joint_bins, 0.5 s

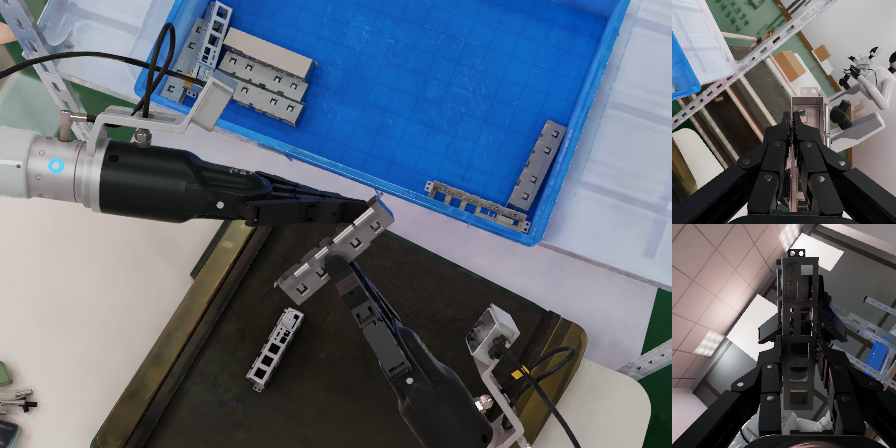R joints 51 -73 -42 48 -7 -74 22, 475 68 542, 37 76 54, 58 27 -77, 27. L joints -95 41 54 -42 34 84 -59, 523 68 562, 31 -94 -13, -59 -30 75, 3. Camera 223 -41 1285, 36 16 -92, 40 -92 0

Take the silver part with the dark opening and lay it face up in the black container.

128 128 128 128 128 128 128 51 128 128 128 128 128 128 128 47
